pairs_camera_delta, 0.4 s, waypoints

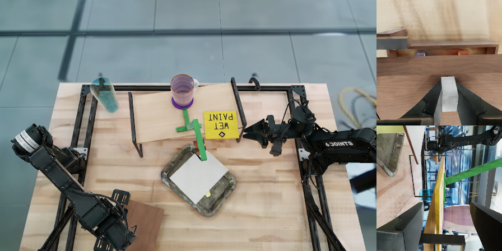R 208 27 990, -99 7 8, -10 -42 -90, 44. L -224 320 916, 3 43 90, 24 -88 41, 12. Camera 1072, -1 -43 -91

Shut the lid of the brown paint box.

R: position x=+0 y=+0 z=+0 rotation rx=-0.5 ry=+0.2 rz=+0.3 grip=-1 | L: position x=-11 y=+6 z=+22 rotation rx=+0.4 ry=-1.0 rz=+0.5 grip=-3
